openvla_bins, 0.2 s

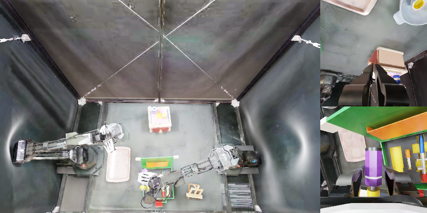R -85 395 1002, -44 29 85, 88 34 34, 36. L -245 194 1059, 50 14 85, -43 -81 39, 0. Camera 1248, 2 -43 -90

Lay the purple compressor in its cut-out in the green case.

132 137 141 142 146 109 0 128 128 128 128 128 128 0
